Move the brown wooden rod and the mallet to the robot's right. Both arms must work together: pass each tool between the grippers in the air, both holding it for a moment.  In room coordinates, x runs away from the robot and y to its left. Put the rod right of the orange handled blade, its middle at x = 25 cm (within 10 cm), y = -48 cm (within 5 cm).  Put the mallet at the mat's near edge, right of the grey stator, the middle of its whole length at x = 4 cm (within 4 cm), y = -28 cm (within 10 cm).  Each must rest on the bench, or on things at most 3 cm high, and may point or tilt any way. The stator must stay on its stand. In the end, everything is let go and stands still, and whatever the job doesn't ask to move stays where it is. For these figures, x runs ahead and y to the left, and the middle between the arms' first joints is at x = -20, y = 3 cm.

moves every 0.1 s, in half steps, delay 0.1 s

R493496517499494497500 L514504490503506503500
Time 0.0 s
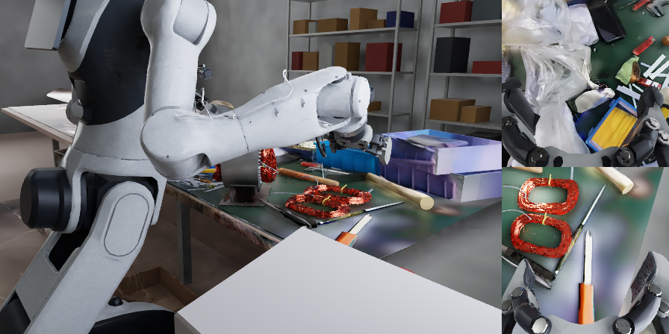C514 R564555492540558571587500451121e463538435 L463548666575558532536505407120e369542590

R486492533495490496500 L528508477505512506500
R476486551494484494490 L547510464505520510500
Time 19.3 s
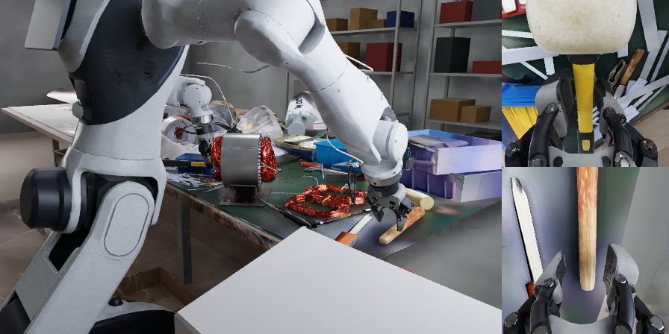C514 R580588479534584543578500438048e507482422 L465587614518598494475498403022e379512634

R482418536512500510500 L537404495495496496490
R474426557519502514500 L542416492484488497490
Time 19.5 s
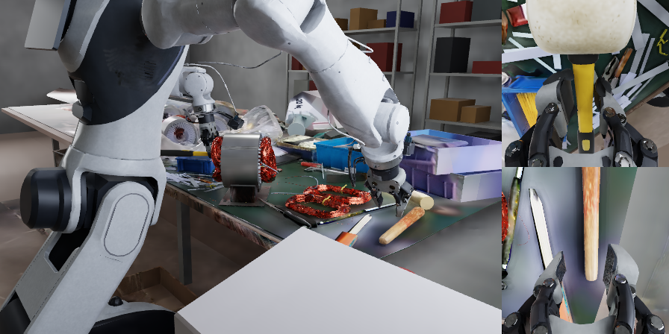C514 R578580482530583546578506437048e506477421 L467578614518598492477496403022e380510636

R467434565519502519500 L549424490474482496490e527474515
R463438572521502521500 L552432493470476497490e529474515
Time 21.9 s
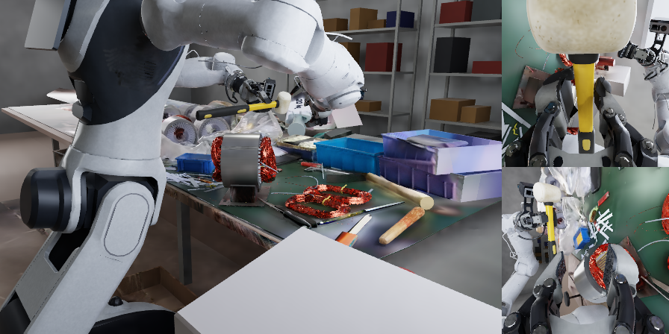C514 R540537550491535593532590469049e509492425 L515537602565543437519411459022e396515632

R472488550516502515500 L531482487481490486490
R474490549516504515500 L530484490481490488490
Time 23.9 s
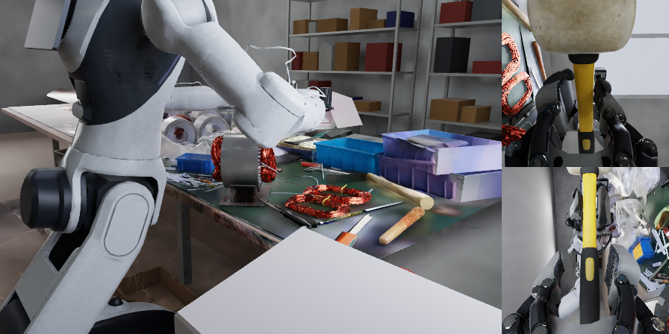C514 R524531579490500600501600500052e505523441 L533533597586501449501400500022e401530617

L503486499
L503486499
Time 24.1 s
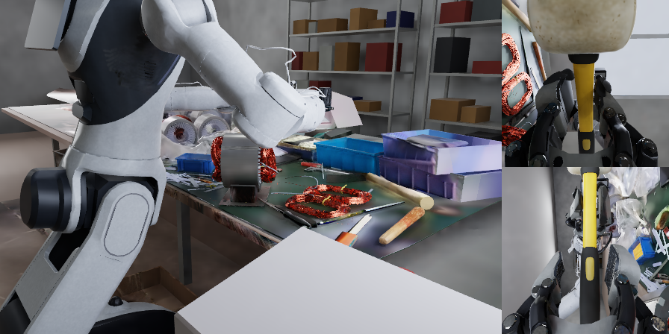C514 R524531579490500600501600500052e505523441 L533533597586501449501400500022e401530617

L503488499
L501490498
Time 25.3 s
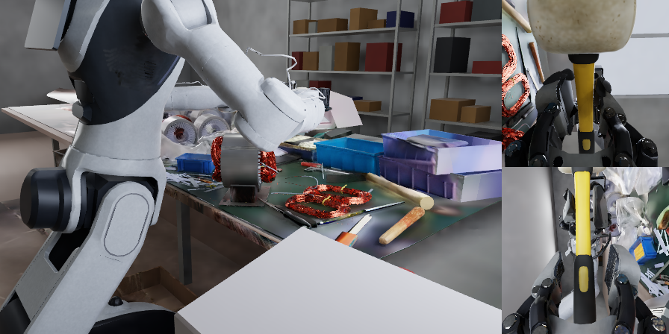C514 R522532585488501599500600499052e506526447 L533531597586499449499400500022e401530617

R497498524
R500498515
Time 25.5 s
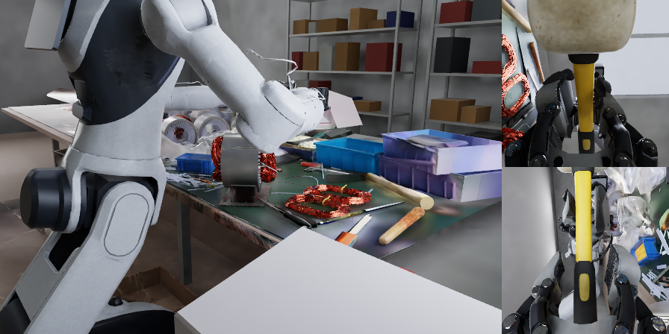C514 R522532587487500599500600500052e507527449 L533531597586499449499400500022e401530617

R499498510500498500492
R501500511501498498492
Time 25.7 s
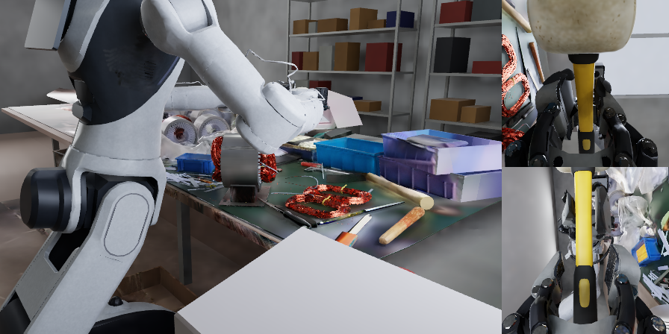C514 R522532588486500599499600500050e507528450 L533531597586499449499400500022e401530617

R498498512501500498494
R498498512
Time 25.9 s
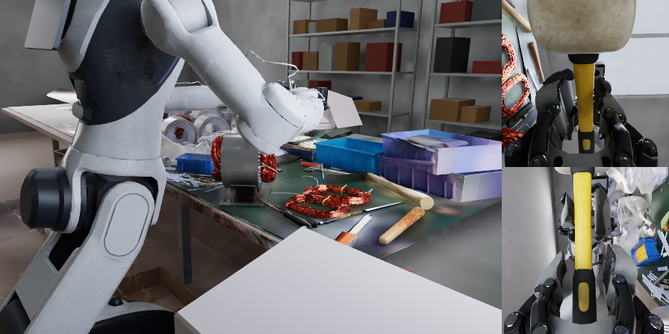C514 R522532590486500599500600500045e507528451 L533531597586499449499400500022e401530617

R498498514
R500498513
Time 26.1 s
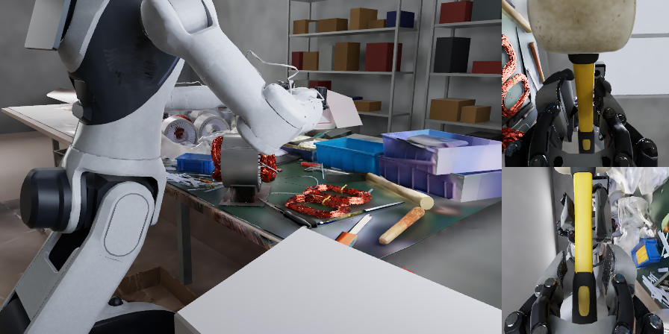C514 R521532591486500599500600500045e507529452 L533531597586499449499400500022e401530617

R502498507500500500460
R502500501500500500460
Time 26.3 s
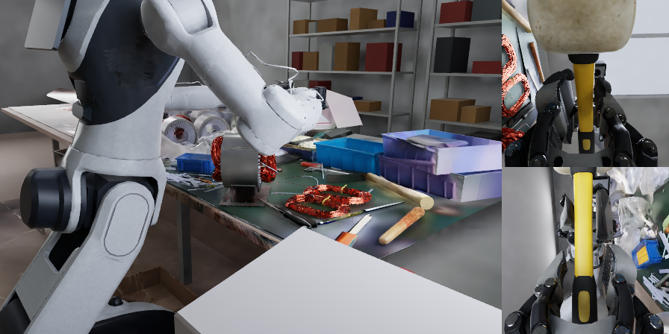C514 R521531592486500599500600500031e507529453 L533531597586499449499400500022e401530617

R502500501500500500470
R502500501500500500479
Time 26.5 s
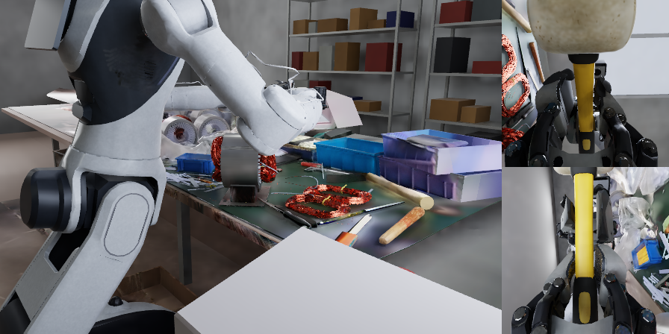C514 R521531592486500599500600500022e507529453 L533531597586499449499400500022e401530617

R502500501500500500479
R500500500500500500479
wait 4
L500500500500500500535
L500500500500500500535
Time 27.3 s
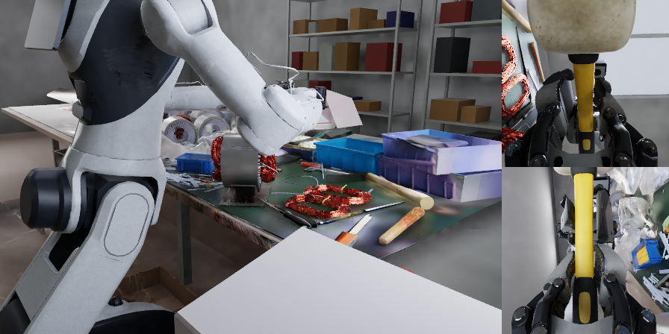C514 R521532592486501599500600499022e507529453 L533531597586499449499400500027e401530617

L500500500499500502528
R500494500 L498506499501500503509
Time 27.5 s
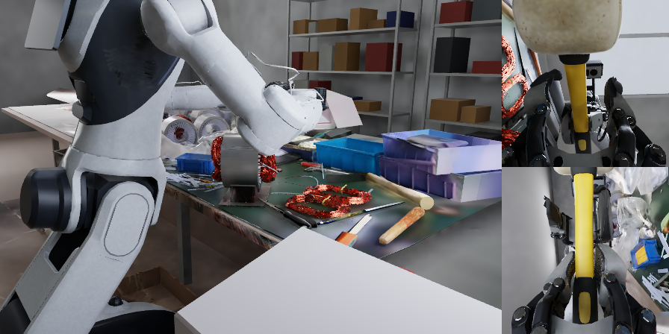C514 R521532592486501599500600499022e507529453 L533530597586499448499400500054e401530617

R500494500 L497506501
R500494500 L499506502
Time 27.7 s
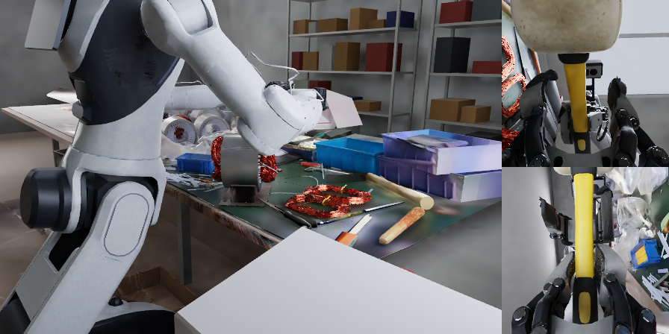C514 R521532592486501599500600499022e507529453 L533530597586499448499400500055e401530617

R500496500 L499504502
R518498489 L482504511
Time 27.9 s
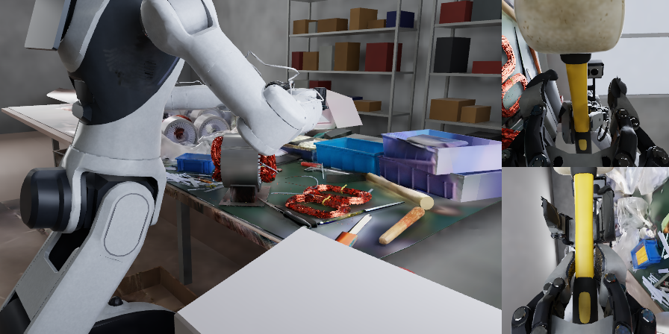C514 R521532592486501599500600499022e507529453 L533530597586499448499400500055e401530617

R534498479 L464504520
R539504462496498492490 L448500532
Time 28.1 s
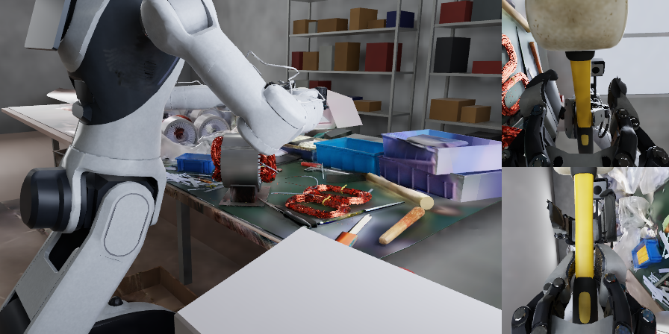C514 R524532590485500599500600500022e508528452 L530531599586500449500400499055e398530618

R529506453494494486490 L439498535
R525506453494494486490 L443498535
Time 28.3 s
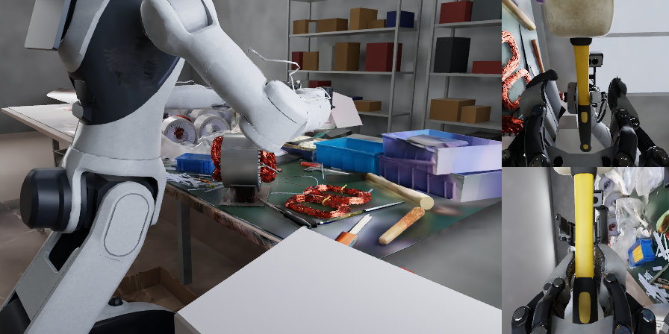C514 R526532585483503599504600498022e509525449 L524531602586500449500400500055e393529619

R519510445492492479490 L446498532500500500509
R514514433489488474490 L446494532498500499509
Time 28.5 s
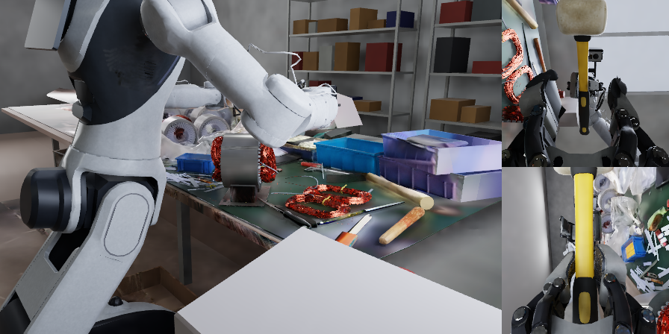C514 R528533580480506598511599496022e510522445 L519530605586500448500400500058e388529621

R510512447489490480490 L459496523500500500506
R508512448490492478490 L459496523500500500509e465500498
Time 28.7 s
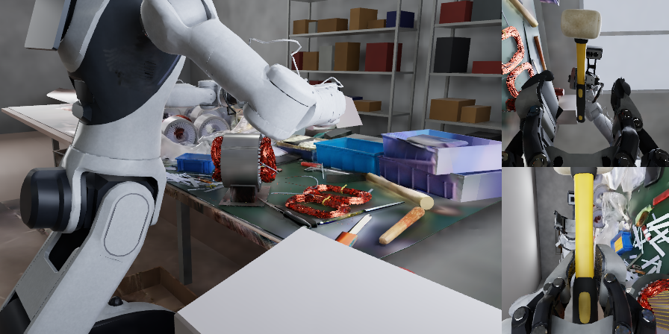C514 R529534574477512597519598493022e510518442 L514530609586500449500400500064e384528621

R505512437491488474490e497466461 L452492527500500500508e461498498
R510512447491490481490e494474471 L461496526500498500505
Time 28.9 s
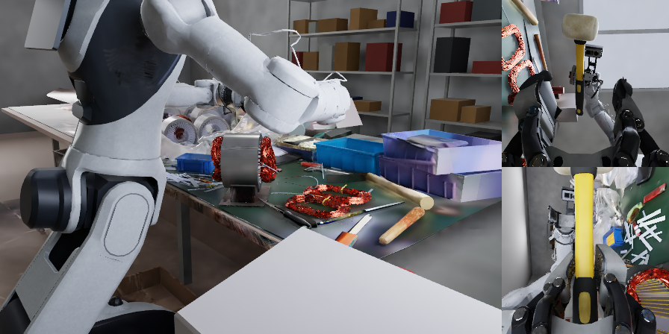C514 R529535568474517595529595491022e510515438 L510529611586500448499400500070e380528621

R510514447491492481490 L459494523500500500509
R509516436489490476490 L451492524498502499509
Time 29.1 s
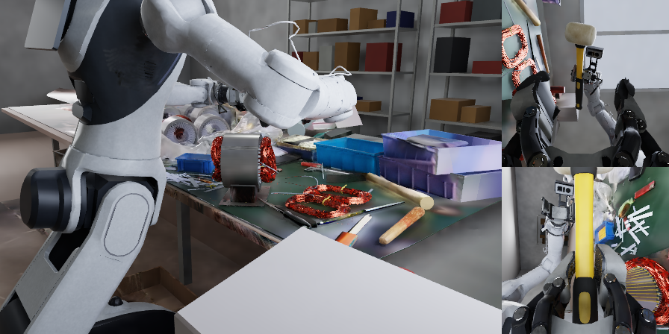C514 R530536563472520594536593491022e510511435 L506529613586499448499400500074e376527622

R510514447489492480490 L461496526500500500506
R510512447491490481490 L484500512
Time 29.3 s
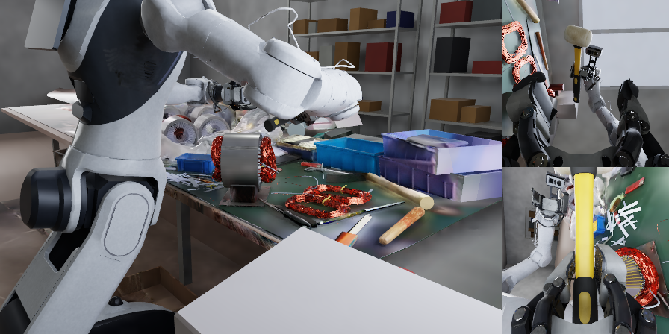C514 R531537557471526592543589488022e510507432 L501529616586500448500400500079e374526622

R507514435489488474490 L496498501
R510514447489492480490
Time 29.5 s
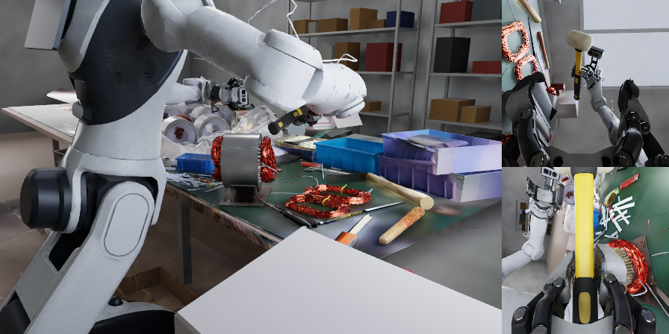C514 R531539551469532590552585488022e510502429 L501529616586500448500400500080e373525622

R508512446491492481490
R509514436489488476490
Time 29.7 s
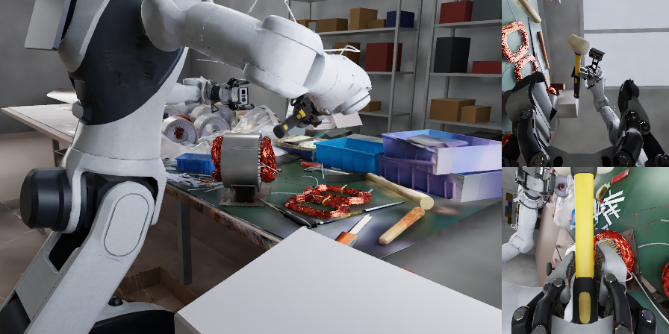C514 R531539546468536588558581488022e509497427 L501529616586500448500400500080e373525622

R512514447489492480490
R510512447491492481490
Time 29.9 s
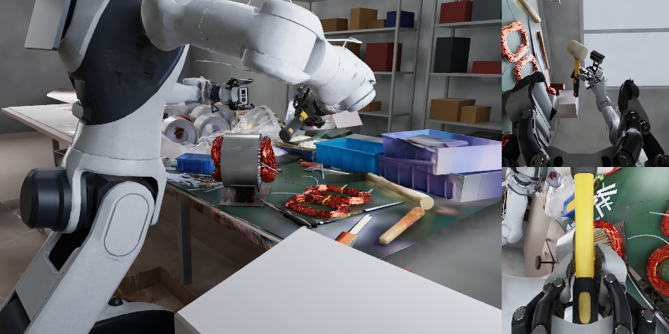C514 R532541541468542585565575488022e509492425 L501528616586500448500400500080e373525622

R508514433489490476490
R511514445489494480490
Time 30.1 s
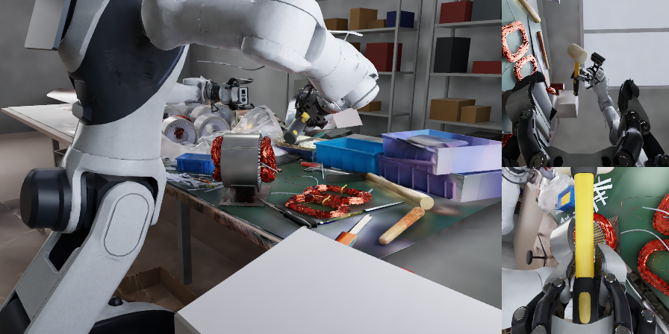C514 R533541534468547582572569489022e508486423 L501528616586499448500400500080e373525622

R508516446489492480490
R507518435489488476490
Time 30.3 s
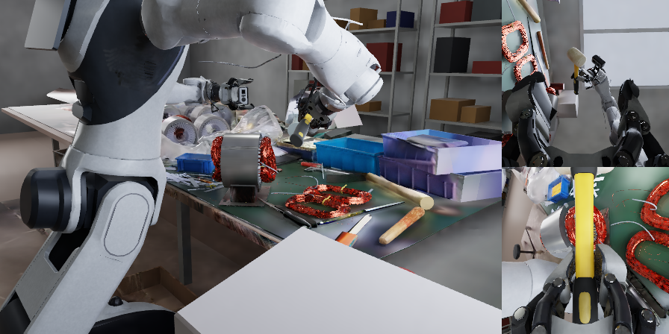C514 R533543530469551580577563490022e507479422 L501528616586499448499400500080e373525622

R508516446489492482490
R506520447489492480490
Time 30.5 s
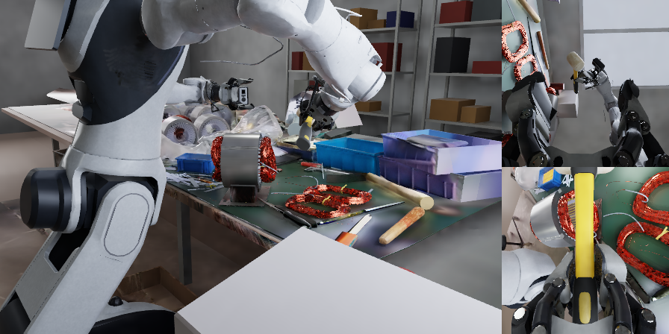C514 R534544524470557577582557490022e506473422 L501528616586499448499400500080e373525622

R502524438488488471490e485430502
R504518453491494481490e489450503
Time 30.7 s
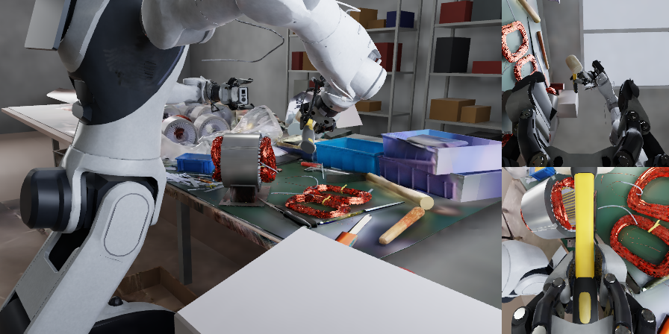C514 R534546518473562573588547493022e505468422 L501528616586499448499400500080e373525622

R500522458491492482490
R497534449487488473490
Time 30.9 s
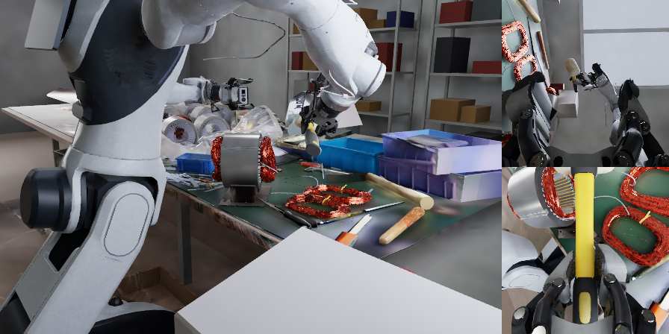C514 R534549514474566571591542494022e504463422 L501528616586499448499400500080e373525622

R494538446493480475490
R490540451502472482490
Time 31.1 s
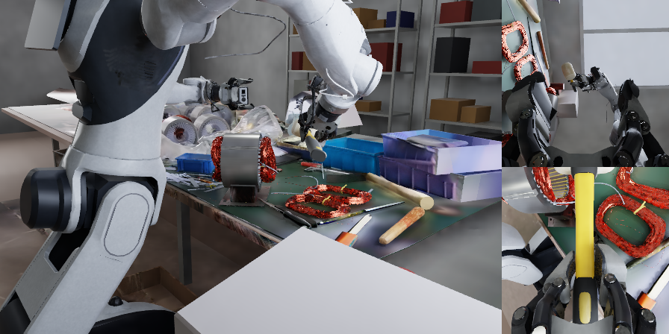C514 R532552509475570567595532501022e503462421 L501528616586499448499400500080e373525622

R490546459505470483490
R488550465505470483490
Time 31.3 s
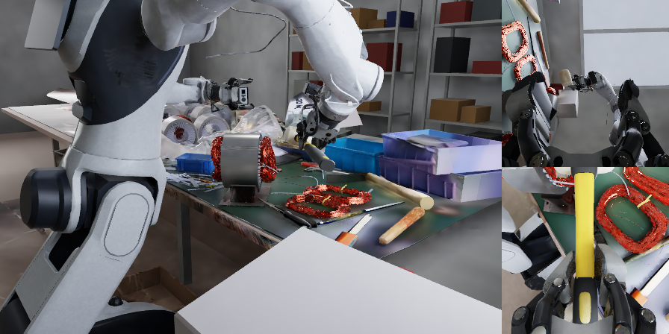C514 R531557504472571564596526513022e502464420 L501528616586499448499400500080e373525622

R482554471505470485490
R478560476505470485490
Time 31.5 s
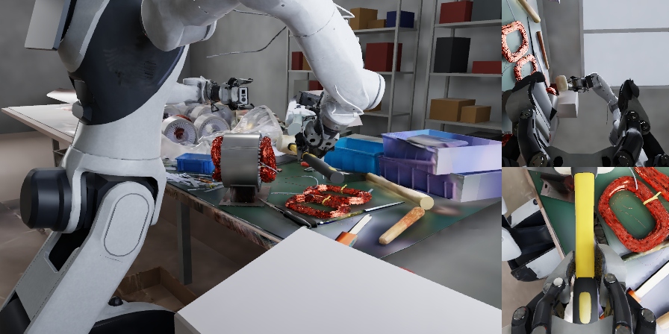C514 R529563501468572562595520525022e503467420 L501528616586499448499400500080e373525622

R475562480505470485490
R474564482505468485490
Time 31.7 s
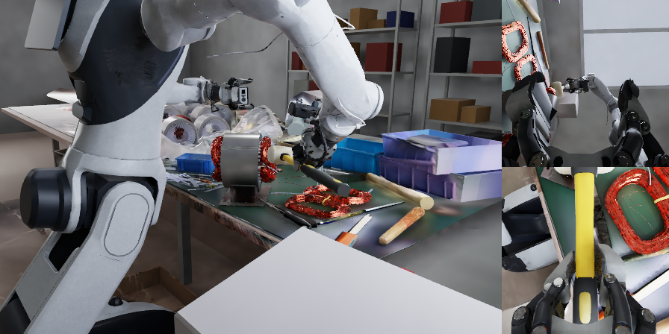C514 R525569498465573558592514537022e504471420 L501528616586499448499400500080e373525622

R488538492503482490490
R486538491503484490490e510512507
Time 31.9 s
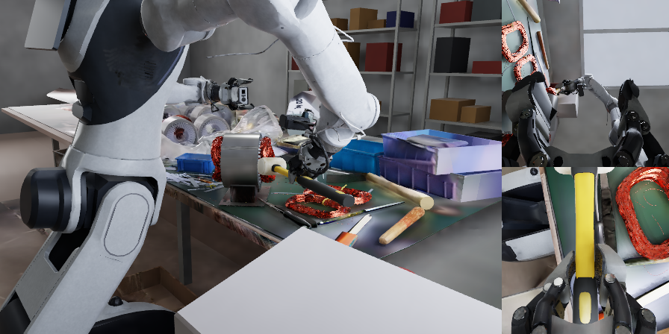C514 R523574497463574556589510545022e505473420 L501528616586499448499400500080e373525622

R480552483505474485490e512518508
R478542485502482492490
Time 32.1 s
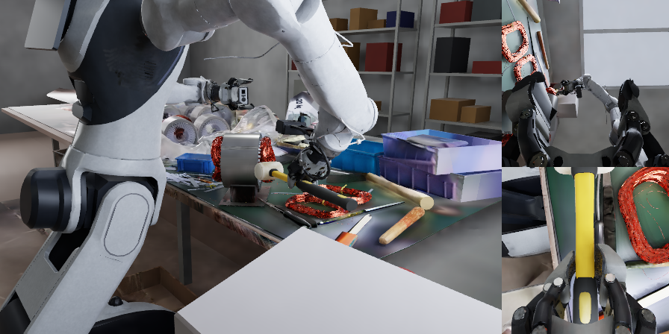C514 R522579495462576554584504554022e505475421 L501528616586499448499400500080e373525622

R486540491501488496490
R492546491502486492490
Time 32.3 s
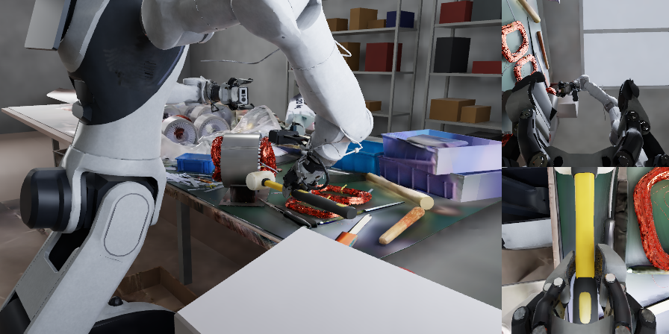C514 R520582495461576552582502558022e506477421 L501528616586499448499400500080e373525622

R490538493502490494490
R494532498
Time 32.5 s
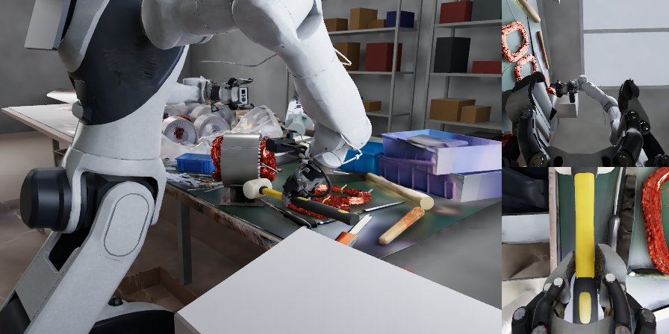C514 R519586494461577550579500561022e506480421 L501528616586499448499400500080e373525622

R500534500
R500534500
